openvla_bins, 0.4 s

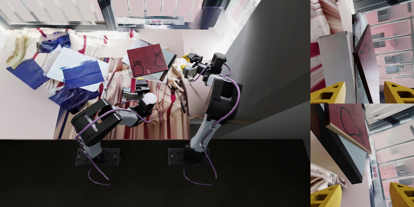R 154 -226 878, -82 -45 36, 6 -68 -73, 50. L -85 -110 845, -23 -84 49, 20 -53 -82, 37. Camera 863, 2 -35 -94

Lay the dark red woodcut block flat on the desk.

128 127 133 146 130 119 138 133 117 134 139 146 122 100
